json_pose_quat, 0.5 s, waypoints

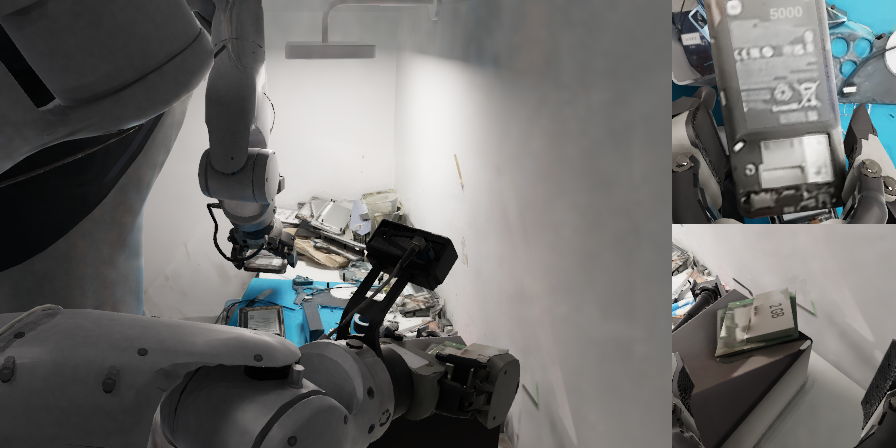R 254 -343 193, 94 25 -25, 26 -97 -1, 121. L 313 176 94, 39 48 -79, 75 -66 -3, 80. Camera -85 -668 483, 51 80 -33, 84 -54 0
{"right": {"position": [0.254, -0.343, 0.193], "rotation": [0.083, -0.783, -0.099, -0.608], "gripper": 0.121}, "left": {"position": [0.313, 0.176, 0.094], "rotation": [0.147, -0.862, -0.388, -0.291], "gripper": 0.080}}

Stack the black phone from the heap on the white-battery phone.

{"left": {"position": [0.260, 0.102, 0.070], "rotation": [0.151, -0.849, -0.418, -0.287], "gripper": 0.064}}
